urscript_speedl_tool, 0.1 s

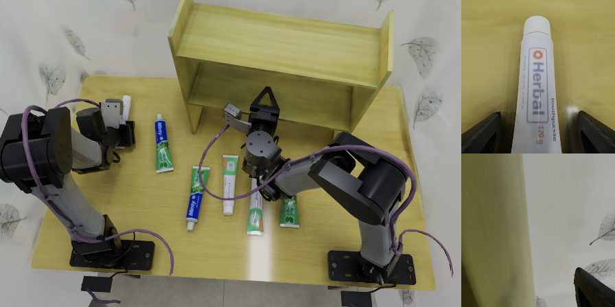R 75 706 466, 18 -2 98, 3 -100 -3, 53. L -339 880 497, 4 64 77, 100 0 -5, 57. Camera 893, -2 91 41, 100 2 0

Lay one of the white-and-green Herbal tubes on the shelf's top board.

speedl(in_tool([0.010, 0.045, 0.003, -0.08, 0.01, 0.16]), a=5) # right
rq_move(1) # right
speedl(in_tool([0.000, 0.000, 0.000, 0.00, 0.00, 0.00]), a=5) # left
rq_move(90) # left
